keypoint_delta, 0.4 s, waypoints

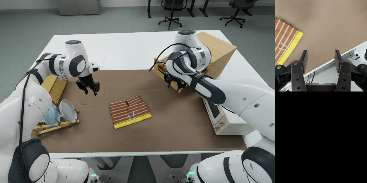R 205 610 528, 3 100 -2, 84 -4 -54, 53. L -311 668 541, -2 100 -9, 98 1 -19, 56. Camera 956, -1 77 64, 100 2 0

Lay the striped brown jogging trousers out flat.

R388629479511498530475503480 L592566437485501476513501553
